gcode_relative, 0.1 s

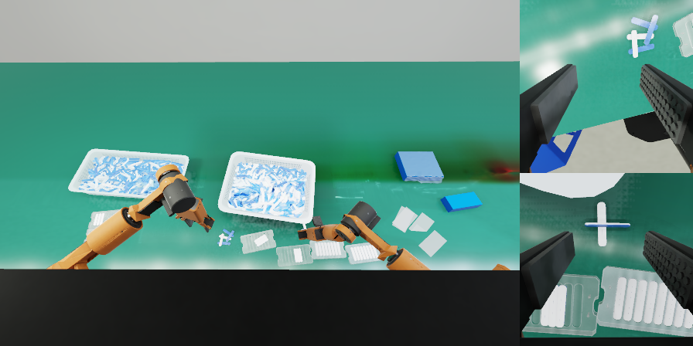R 368 -188 45, 33 6 -94, 18 -98 0, 59. L 350 204 154, 0 0 -100, -30 -96 0, 54. Base. Camera 60 0 944, 53 0 -85, 0 -100 0

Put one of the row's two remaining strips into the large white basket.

T1 G91 G1 X1.1 Y0.5 Z-1.4 A0.0 B0.0 C0.0 S60.2
T2 G91 G1 X0.0 Y0.0 Z0.0 A0.0 B0.0 C0.0 S53.7
